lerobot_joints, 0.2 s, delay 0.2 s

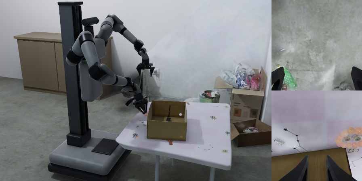R joints -50 34 -88 -109 -71 3 -67, 379 -10 48, 41 -5 -91, 10 99 -1, 24. L joints -60 107 -80 -121 -4 5 -53, 247 410 172, 0 0 -100, -100 -2 0, 89. Camera 917 -1654 830, -32 88 -34, 94 34 0
{"right_j1.pos": -50.5, "right_j2.pos": 33.7, "right_j3.pos": -87.7, "right_j4.pos": -108.6, "right_j5.pos": -71.0, "right_j6.pos": 3.2, "right_j7.pos": -67.2, "right_grip.pos": 27, "left_j1.pos": -60.2, "left_j2.pos": 106.7, "left_j3.pos": -80.1, "left_j4.pos": -121.2, "left_j5.pos": -4.4, "left_j6.pos": 5.3, "left_j7.pos": -53.1, "left_grip.pos": 99}

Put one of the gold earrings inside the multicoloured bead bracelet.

{"right_j1.pos": -54.2, "right_j2.pos": 40.8, "right_j3.pos": -84.4, "right_j4.pos": -107.3, "right_j5.pos": -61.8, "right_j6.pos": -10.2, "right_j7.pos": -59.4, "right_grip.pos": 36, "left_j1.pos": -60.2, "left_j2.pos": 106.7, "left_j3.pos": -80.1, "left_j4.pos": -121.2, "left_j5.pos": -4.4, "left_j6.pos": 5.3, "left_j7.pos": -53.1, "left_grip.pos": 99}
